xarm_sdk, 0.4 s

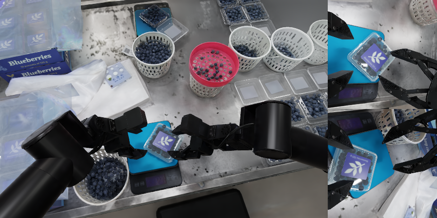R 319 168 107, 27 57 -77, 91 -42 1, 66. L 340 274 124, 4 -47 -88, -100 -7 -1, 67. Camera 135 249 826, 40 -10 -91, -21 -98 1
right.set_servo_cartesian([319.3, 168.0, 106.9, 179.3, -39.3, 65.4])
right.set_gripper_position(542)
left.set_servo_cartesian([339.7, 274.2, 123.5, -179.2, -28.2, -86.5])
left.set_gripper_position(552)

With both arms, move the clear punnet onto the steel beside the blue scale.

right.set_servo_cartesian([344.8, 124.0, 110.3, 179.5, -29.6, 85.7])
right.set_gripper_position(556)
left.set_servo_cartesian([337.1, 270.8, 75.8, -180.1, -28.2, -85.6])
left.set_gripper_position(559)
